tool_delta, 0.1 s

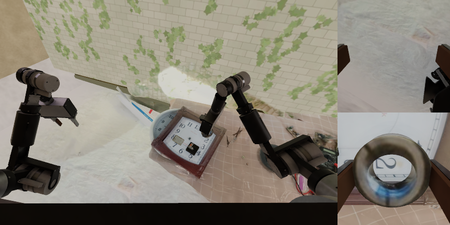R 196 696 404, 0 100 0, 58 0 82, 53. L -478 655 417, -2 100 -1, 100 2 -3, 74. Base. Camera 807, 1 80 60, 100 -1 0

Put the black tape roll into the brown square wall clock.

R517490520500501499494 L500500500 B500500501
